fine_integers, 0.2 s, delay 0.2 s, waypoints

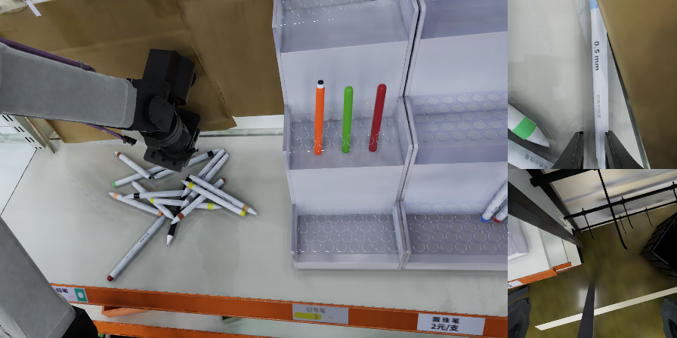R 275 -353 302, 45 1 -89, -1 -100 -2, 90. L 376 387 16, 35 31 -88, 93 -5 36, 14. Camera 57 6 550, 47 35 -81, 37 -91 -18
27548,-35289,30176,-30432,257,-7161,8960,37582,38711,1610,21221,21420,7554,1391

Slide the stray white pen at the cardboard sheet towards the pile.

27553,-35270,30199,-30418,256,-7174,8960,37995,38232,1410,21092,21714,8047,1294
